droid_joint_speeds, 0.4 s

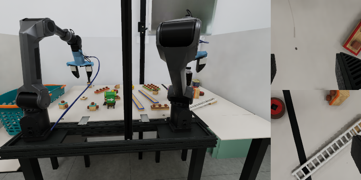R joints -32 41 -44 1 63 -21, 172 -384 199, 49 -28 -82, -23 -95 19, 96. L joints -12 102 -85 3 58 -8, 425 222 129, 33 -1 -94, -6 -100 -1, 60. Camera -494 -54 318, 95 -8 -31, -9 -100 0

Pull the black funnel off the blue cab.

[0.00, 0.00, 0.00, 0.00, 0.00, 0.00, 0.00, 0.04, 0.44, -0.50, 0.04, -0.04, -0.09, 0.38]
